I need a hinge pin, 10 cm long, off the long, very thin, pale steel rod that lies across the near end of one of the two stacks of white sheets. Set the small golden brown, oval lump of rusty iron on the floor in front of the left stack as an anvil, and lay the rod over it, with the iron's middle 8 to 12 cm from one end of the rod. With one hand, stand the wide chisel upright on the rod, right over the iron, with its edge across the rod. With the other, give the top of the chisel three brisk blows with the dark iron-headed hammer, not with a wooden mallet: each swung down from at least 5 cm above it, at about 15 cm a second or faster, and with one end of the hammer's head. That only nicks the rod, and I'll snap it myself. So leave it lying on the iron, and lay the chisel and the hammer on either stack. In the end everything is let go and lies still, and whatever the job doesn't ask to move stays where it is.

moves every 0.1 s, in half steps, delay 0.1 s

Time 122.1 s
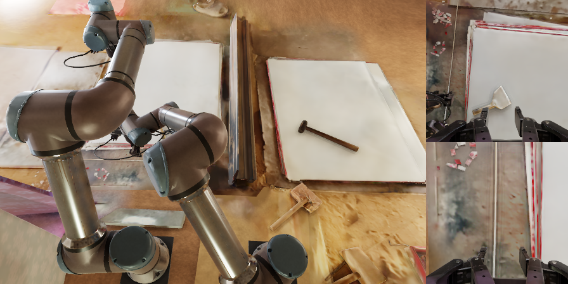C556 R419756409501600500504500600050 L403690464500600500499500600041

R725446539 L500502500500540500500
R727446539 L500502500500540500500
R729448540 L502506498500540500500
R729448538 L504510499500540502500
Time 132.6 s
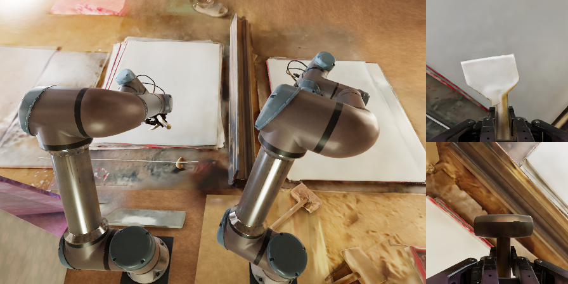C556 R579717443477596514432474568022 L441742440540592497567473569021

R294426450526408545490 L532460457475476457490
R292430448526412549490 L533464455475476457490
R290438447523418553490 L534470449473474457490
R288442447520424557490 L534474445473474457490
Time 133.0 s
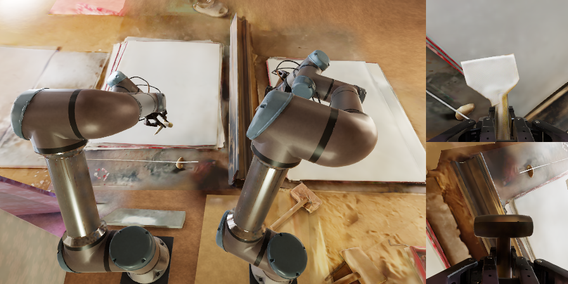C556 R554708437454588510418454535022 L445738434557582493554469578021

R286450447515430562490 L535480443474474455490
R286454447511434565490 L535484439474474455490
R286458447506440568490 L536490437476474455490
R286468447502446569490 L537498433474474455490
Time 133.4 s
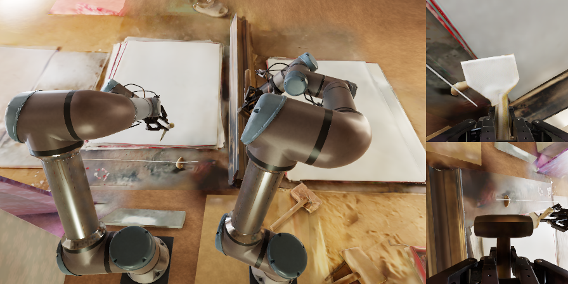C556 R532703432434576500425435511022 L449736428570571492541469586021

R286474447495452572490 L535504431475474457490
R286478447490456575490 L536508427473474457490
R286482447486458577490 L536510427473476457490
R286484447484460578490 L536510425473476457490
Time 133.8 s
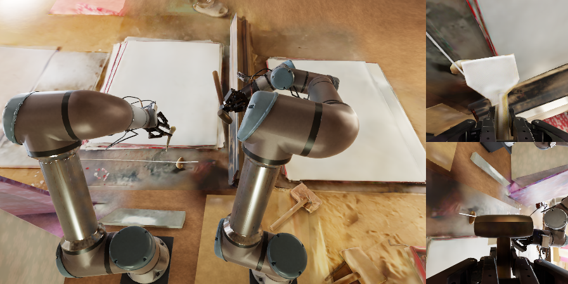C556 R502700424415549480450413496022 L454736419584554494524474593021

R288486447484460578490 L536512427475476457490
R288486447482462576490 L533512429477476457490
R300490451483466568490 L527514442482480466490
R311494455485472558490 L520516455485484473490
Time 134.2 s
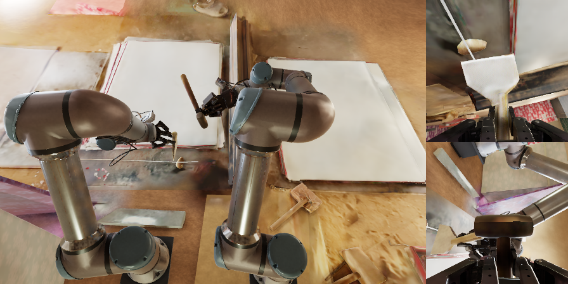C556 R480699418409522464478403496022 L458737411591540497513479597021

R332500461490480541490 L514520470489490482490
R352506467493488527490 L507522483494494489490
R393506476495494515490 L504518491497496493490
R430506483497496508490 L501512496
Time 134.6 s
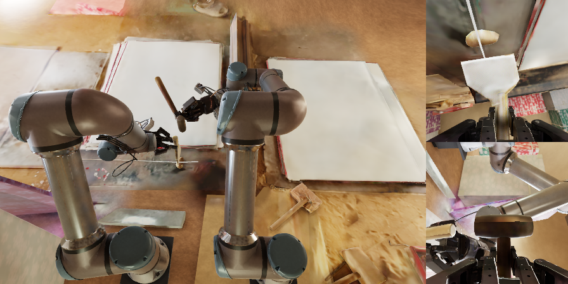C556 R457699413411502455499400500022 L460740407595532500506484598021

R461502491 L500508498
R480502496 L500504500
R490500498
R496500499
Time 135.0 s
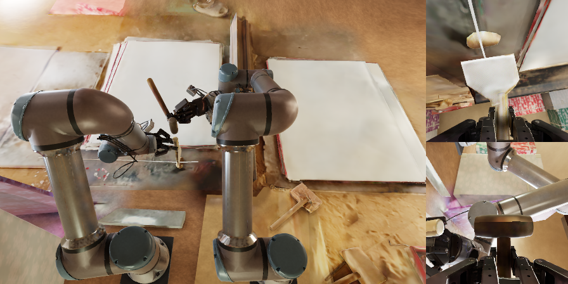C556 R453699412411500454500400500022 L460741407595531500505484599021

hold
hold
hold
hold
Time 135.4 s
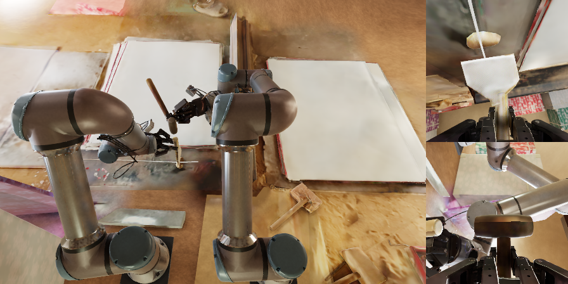C556 R452699412411500454500400501022 L460741407595531500505484599021

L498504498
L498510498
L499516496
L497524495
L499524496
L499524496
L498524498
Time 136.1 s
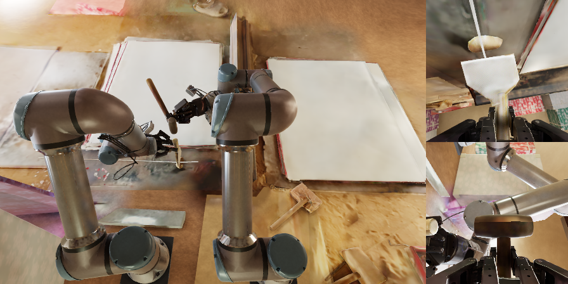C556 R452699412411500454500400501022 L460744406595531500505484599021

L500522498
L500516500
L500512500
L500508502
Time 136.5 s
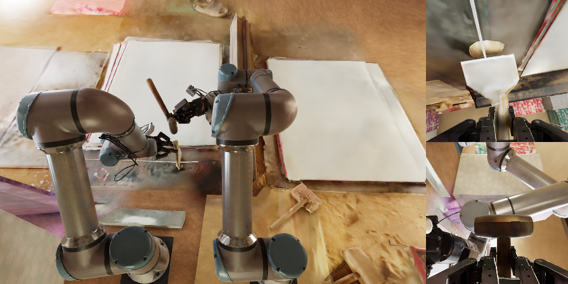C556 R452699412411500454500400501022 L460746406595530501505484599022

L500506500
L498506500
L498506498
L498504498
L498504498
L498504498
L500504498
L500504498
L500504498
L500504498
R500520502 L500504498
R500542502 L500504498
R500652502 L500504498
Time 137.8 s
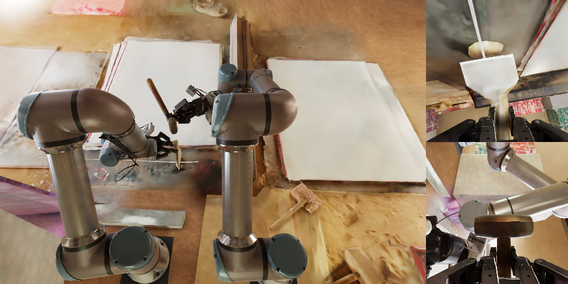C556 R452699412411500454500400500022 L460746406595530501504483599022

R500758502 L500504498
R500628500 L500504498
R500464498 L500504498
R501380496 L500504498
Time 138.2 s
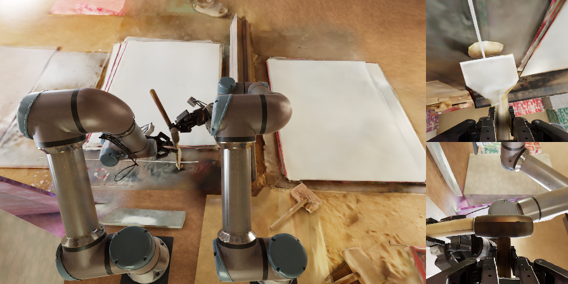C556 R452718413411500454500400500022 L460746406595530501504483599022

R501350496 L498504500
R500380498 L498504500
R500426498 L498504500
R500460498 L498504498
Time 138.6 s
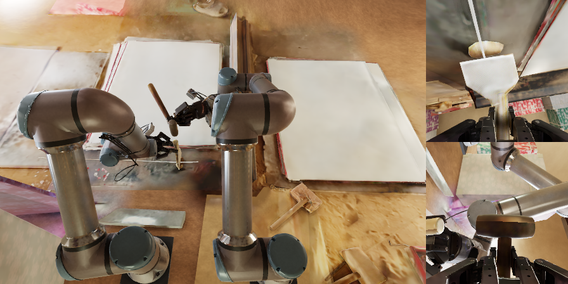C556 R452702412411500454500400501022 L460746406595530501504483599022

R500480500 L500504498
R500490500 L500504498
R500496500 L500504498
L500504498
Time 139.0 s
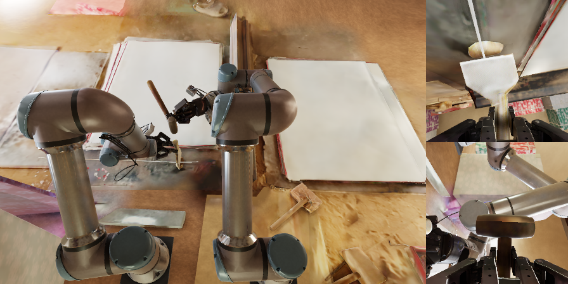C556 R452699412411500454500400501022 L460746406595530501504483599022

L500504498
L500504498
L500504498
L500504498
L500504498
L500504498
L500504498
R500526502 L500504498
R500548502 L500504498
R500656502 L500504498
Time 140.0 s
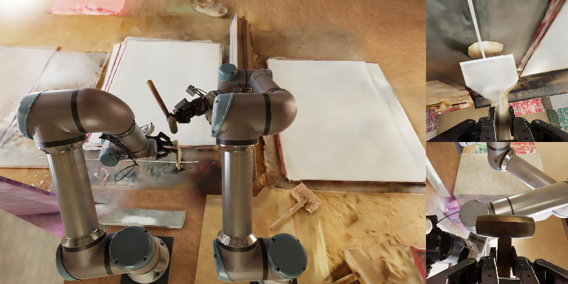C556 R452700413411500454500400500022 L460746406595530501504483599022

R500756502 L500504498
R500624500 L500504498
R500460498 L500504498
R501376496 L500504498
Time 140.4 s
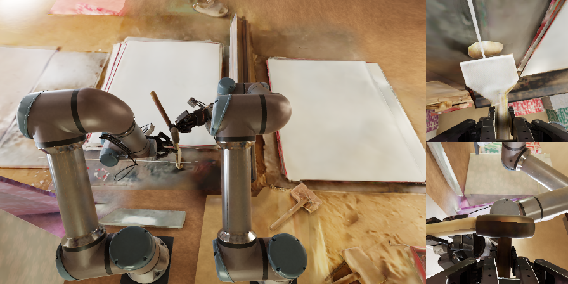C556 R452719414411500454500400500024 L460746406595530501505484599022

R500500500500500500476
R500500500500500500476
R500528502502500500478
R500534502500500500478 L498504500
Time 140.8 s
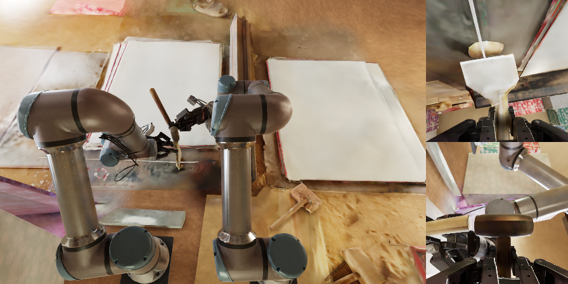C556 R452716414411500454500400500022 L460746406595530501504484599022

R500484500500500500478 L498504500
R500436500 L498504500
R500398498
R500362500
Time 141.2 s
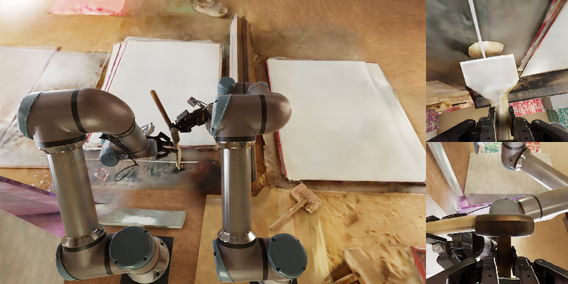C556 R452715414411500454500400500022 L460746406595530501504484599022

R500384500 L498504498
R500416500 L500504498
R500450500 L500504498
R500472500 L500504498
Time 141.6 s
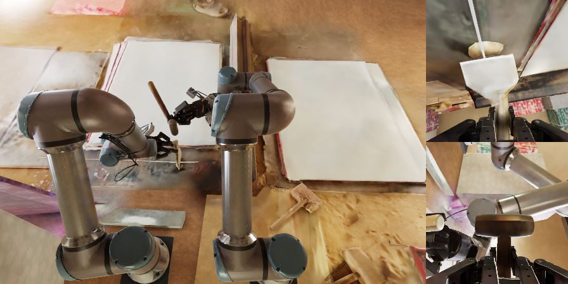C556 R452702414411500454500400500022 L460746406595530501504483599022

R500486500 L500504498
L500504498
L498504498
R500508500 L498504498
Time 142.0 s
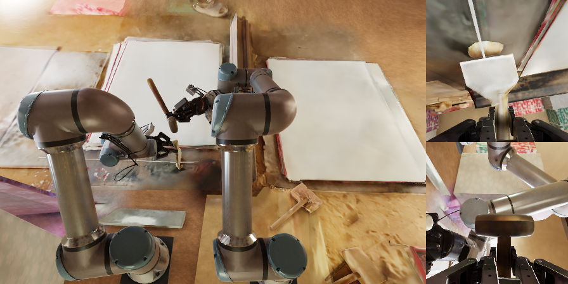C556 R452699414411500454500400500022 L460746406595530501504483599022

R500508500 L498504498
R500508500 L500504498
R500508500 L500504498
R500508500 L500504498
R500506498 L500504498
L500504498
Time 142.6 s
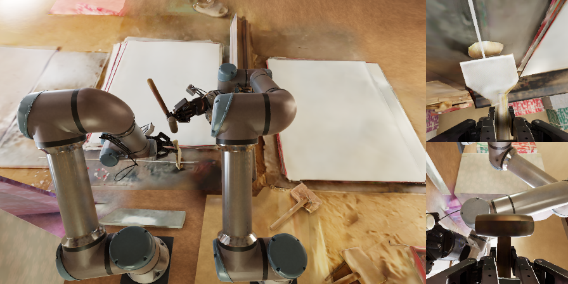C556 R452700414411500454500400500022 L460746406595530501504483599022

L500504498
L500504498
L500504498
L500504498
R498514498 L500504498
R497532493 L500504498
R497642493 L500504498
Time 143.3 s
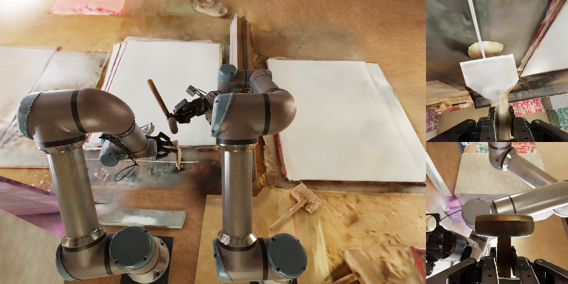C556 R452701413411500454500400500022 L460746406595530501504483599022

R497748493 L500504498
R499620496 L500504498
R499460496 L500504498
R499376496 L500504498
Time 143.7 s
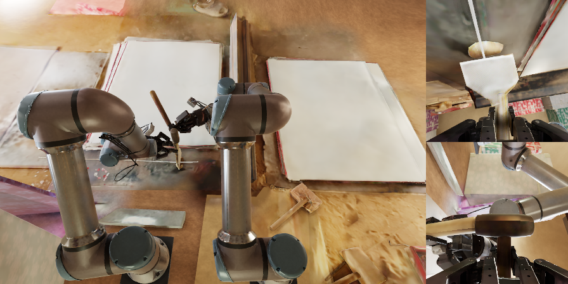C556 R452719413411500454500400500023 L460746406595530501505484599022

R500500500
hold
R500524502
R500530502 L498504500
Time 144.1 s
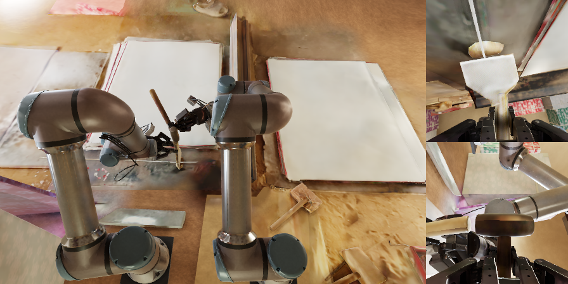C556 R452716413411500454500400500022 L460746406595530501504484599022

R500482502 L498504500
R500434500 L498504500
R500394500 L498504498
R500362502 L498504498
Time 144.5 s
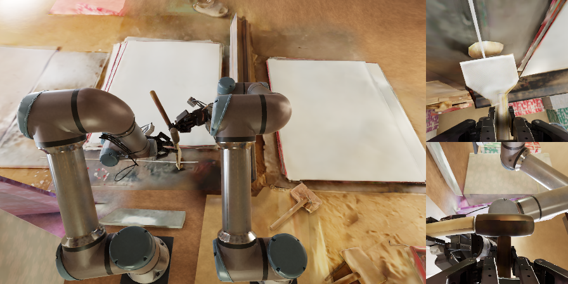C556 R452714413411500454500400501022 L460746406595530501504484599022

R500386502 L498504498
R500418500 L498504498
R500450500 L500504498
R500472500 L500504498
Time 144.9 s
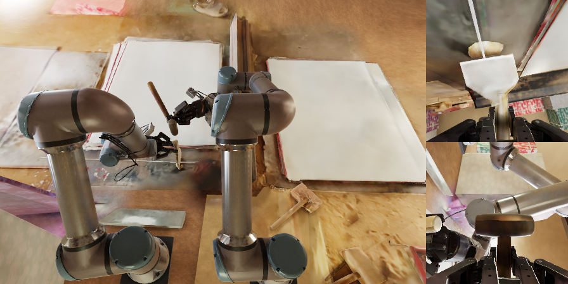C556 R452702413411500454500400501022 L460746406595530501504483599022

R500484500 L500504498
R500490502 L500504498
R500494502 L500504498
L500504498
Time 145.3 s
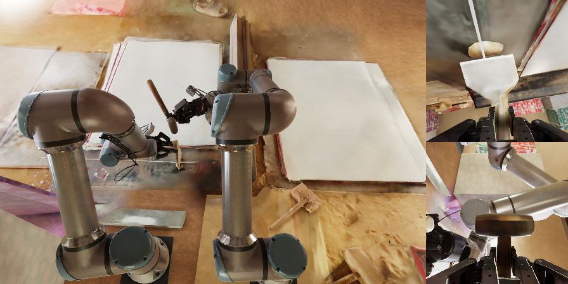C556 R452700413411500454500400500022 L460746406595530501504483599022

L500504498
L500504498
L500504498
L498504498
L498504498
R514504513501508494490 L500494498
R529506530502514488490 L500486498
R561508558505528474490 L493470503499500504490
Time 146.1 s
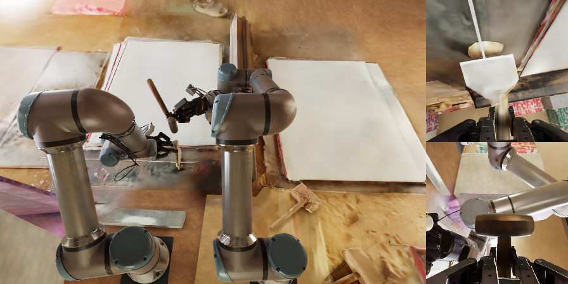C556 R452700414411501454499400500022 L460746406595530501504483599022

R586510585506538465490 L488454510499500506490
R605512603510546459490 L459452537499500518490
R619512615511552453490 L430456560499500530490
R619518619511552451490 L396468591500498547490
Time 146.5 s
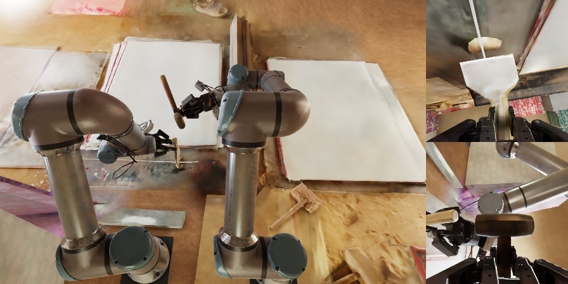C556 R463702424406516469484401498022 L457741408594534500505485599022

R617524619512552447490 L370476612500498557490
R603536616510548443490 L355486626500496567490
R593548613511542441490 L348492633499496571490
R576566609510536437490 L352502634500496577490
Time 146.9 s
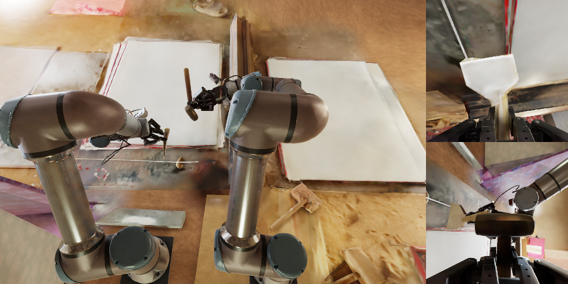C556 R476705438408539489461408499022 L442740422583556501508487599022

R562582605508530432490 L356510632500496579490
R545602600507522428490 L367522628499496583490
R527620594504516423490 L378532624500496587490
R514634592503510419490 L389548618500494591490
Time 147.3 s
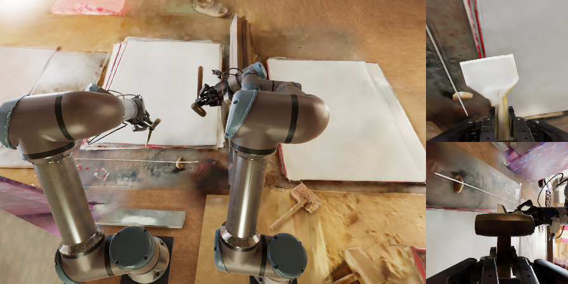C556 R483716450423564499436423502022 L425742437560580502511490599022

R504644590501506417490 L398556614499494593490
R498650587499504414490 L404560613501494596490
R494654586500502413490 L409564609501494596490
R491656584498500412490 L411564608500496598490
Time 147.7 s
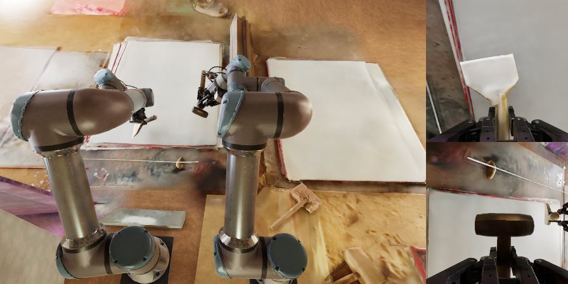C556 R483733460450586500414450503022 L413749450525597502511495599022

R491656584498500412490 L411564608500496598490
R491650572498500422490 L424568594501496586490
R491644561498500433490 L436570582501496573490
R494626542498500453490 L457570557501498551490
